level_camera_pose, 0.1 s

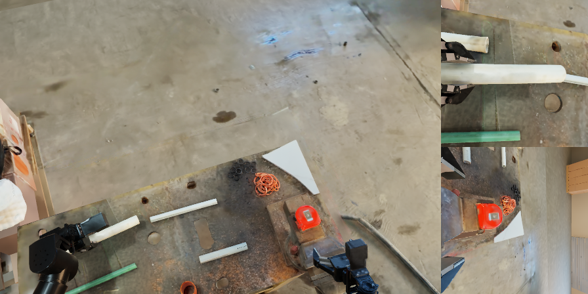R 338 1093 269, -18 58 80, 98 0 22, 107. L -446 1248 323, 13 97 22, 44 15 -89, 33. Camera 1337, 0 87 49, 100 0 0
R585773317482558580598500522107 L389812331513597522544515411033

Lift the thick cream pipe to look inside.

L385822322517596523543514411022
